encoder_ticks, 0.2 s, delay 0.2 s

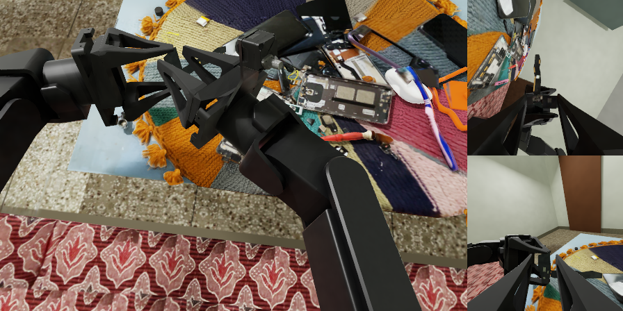R joints -25 3 12 -55 -20 43 -6, 555 -10 164, 66 75 10, 74 -61 -28, 37. L joints 37 1 -4 39 98 10 -74, 559 6 146, 22 -98 -2, 42 7 91, 48. Camera 331 -86 452, 35 2 -94, 3 -100 -1
1761,2082,2190,1427,1826,2536,1974,37,2472,2060,1997,2486,3160,2160,1210,48

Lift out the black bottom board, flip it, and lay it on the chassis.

1758,2082,2193,1431,1832,2534,1973,28,2472,2060,1997,2486,3160,2160,1210,45
